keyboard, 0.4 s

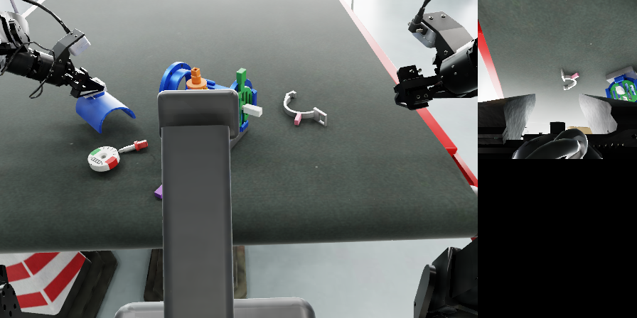R 273 304 488, -19 77 62, -95 1 -30, 59. L -334 413 733, 57 63 53, -69 1 73, 44. Camera 507, -1 66 75, 100 1 0

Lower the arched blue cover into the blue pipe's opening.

L> f1 w1 k1 x44
